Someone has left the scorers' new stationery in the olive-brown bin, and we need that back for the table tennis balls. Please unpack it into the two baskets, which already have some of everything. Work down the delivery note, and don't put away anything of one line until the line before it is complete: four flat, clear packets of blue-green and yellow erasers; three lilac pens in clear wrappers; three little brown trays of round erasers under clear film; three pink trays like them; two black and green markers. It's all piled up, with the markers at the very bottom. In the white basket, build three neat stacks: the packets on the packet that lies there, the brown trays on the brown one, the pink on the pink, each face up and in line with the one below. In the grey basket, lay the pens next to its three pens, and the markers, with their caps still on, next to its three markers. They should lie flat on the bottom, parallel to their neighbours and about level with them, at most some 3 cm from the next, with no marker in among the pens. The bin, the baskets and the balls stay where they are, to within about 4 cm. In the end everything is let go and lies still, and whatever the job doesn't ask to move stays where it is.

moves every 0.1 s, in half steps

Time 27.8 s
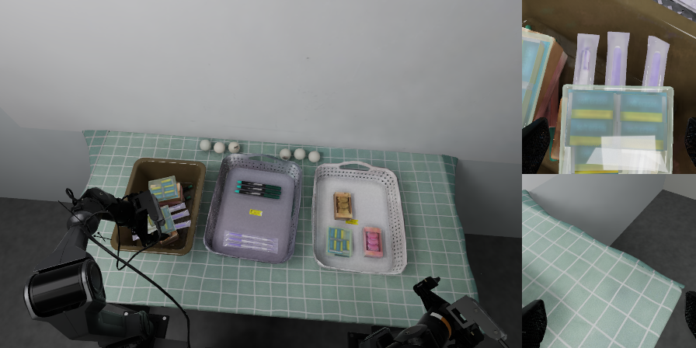C561 R614703282568557546556500417100 L432724336543587522546499411092

L500500500502500500464
L498498500500500500478
L498498500500500500488
L498498500500500500488
L498498500500502500488
L514474499500504500490
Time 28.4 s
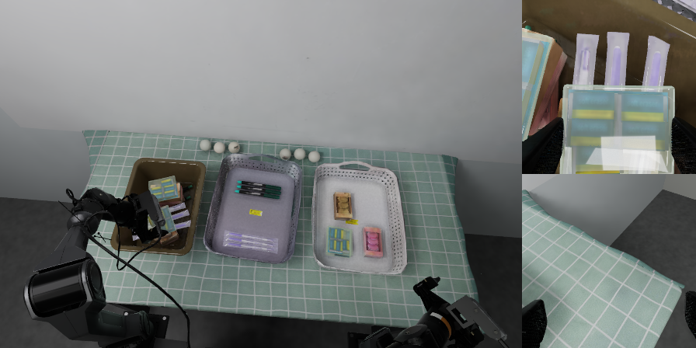C561 R614703282568557546556500417100 L432724336544587522546499411076

L530452498500508500490
L580442493500524500490
L622446489500538500490
L653460485498546500490
